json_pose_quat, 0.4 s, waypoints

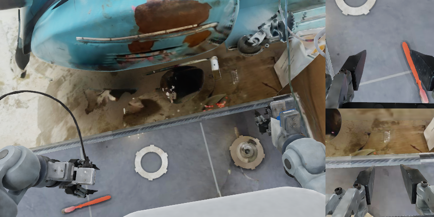R 403 -331 91, 65 0 -76, 5 -100 4, 36. L 266 198 113, -4 -44 -90, -98 20 -5, 59. Camera 100 29 1191, 31 -5 -95, -15 -99 0
{"right": {"position": [0.403, -0.331, 0.091], "rotation": [0.011, 0.937, 0.033, 0.346], "gripper": 0.036}, "left": {"position": [0.266, 0.198, 0.113], "rotation": [0.157, 0.613, -0.757, 0.163], "gripper": 0.059}}

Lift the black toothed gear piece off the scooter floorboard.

{"right": {"position": [0.455, -0.335, 0.108], "rotation": [0.025, 0.927, 0.009, 0.374], "gripper": 0.042}, "left": {"position": [0.296, 0.164, 0.149], "rotation": [0.132, 0.552, -0.812, 0.137], "gripper": 0.077}}
